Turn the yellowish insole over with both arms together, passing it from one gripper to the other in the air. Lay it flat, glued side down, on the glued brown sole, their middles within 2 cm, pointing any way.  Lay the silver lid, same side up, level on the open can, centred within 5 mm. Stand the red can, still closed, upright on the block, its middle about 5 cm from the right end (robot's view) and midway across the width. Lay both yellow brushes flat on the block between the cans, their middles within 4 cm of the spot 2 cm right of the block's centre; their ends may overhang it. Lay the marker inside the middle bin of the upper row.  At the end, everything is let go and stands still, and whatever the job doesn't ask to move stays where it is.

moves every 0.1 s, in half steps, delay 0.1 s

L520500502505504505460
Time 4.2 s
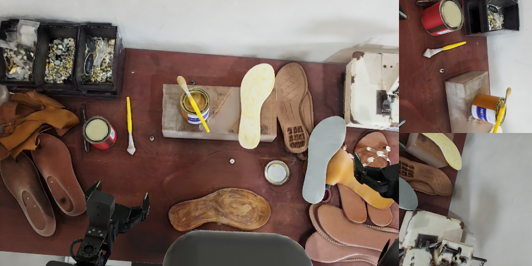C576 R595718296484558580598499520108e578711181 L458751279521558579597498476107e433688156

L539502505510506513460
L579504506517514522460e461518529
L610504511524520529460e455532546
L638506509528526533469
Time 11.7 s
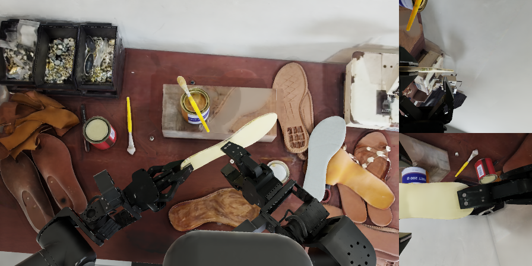C576 R513726293431530566496407538080e593706181 L496724285585495553548466419005e394691205

R491504509
R499502504
hold
hold
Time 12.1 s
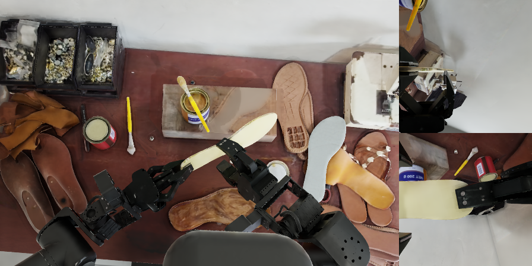C576 R511727294431530566496407538080e591708183 L496724285585495553548466419005e394691205

hold
R500500502500502498460
R500500502500502498460
R498498498500500502460
R500500498500500500460
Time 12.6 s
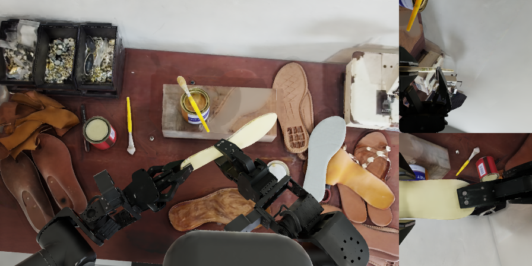C576 R511727295432530567496407538051e591708183 L496724285585495553548466419005e394691205

R500500498500500500460
R500500498500500500460
hold
hold
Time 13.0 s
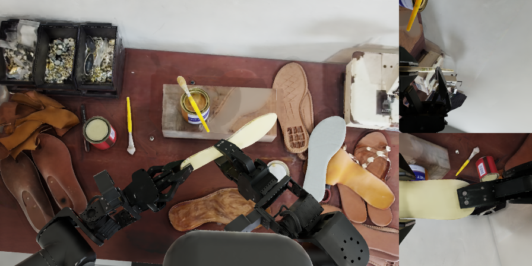C576 R511727294432530567496407538050e591708182 L496724285585495553548466419005e394691205

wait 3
L500500500500500500540
L500500500500500500540
L485502492498498502540
L472502483498498502533
L443512477493492509521
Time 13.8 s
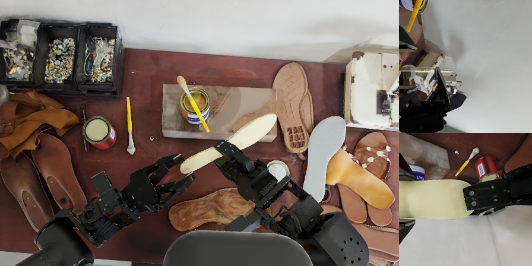C576 R511727294432530567496408538050e591708182 L494724284584495553549466420050e392688205

L418520474488486516510
R499510494492502497490 L403538498479480529500
R498522486483504494490 L396552523472472538500
R494538470469510492490 L399550543471470540500
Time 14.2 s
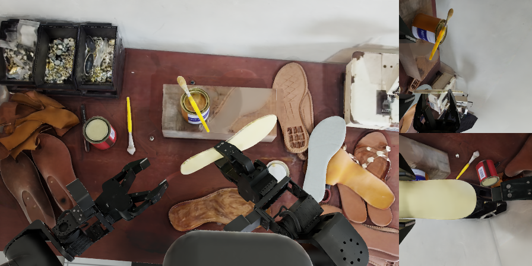C576 R511729293433534566495409542050e590708181 L476730284575515564565466432065e383674207

R493554459456514489490 L405554550469470540500
R487562447448516488490 L408552556471470542500
R489568443442518485490 L406550556471468542500
R487568441440518487490e454512502 L412542557475470539500
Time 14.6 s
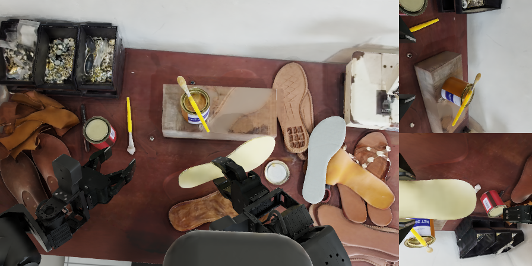C576 R511742284445562556492430571050e581709177 L455742295547551572588477459065e378659217

R485566441442518487490e462514519 L420538556478474537500
R485568443442518485490 L435528548481478529500
R483568444442518485490 L445520543487480522500
R484568450446516487490e460520549 L462512533492488515500e508540487
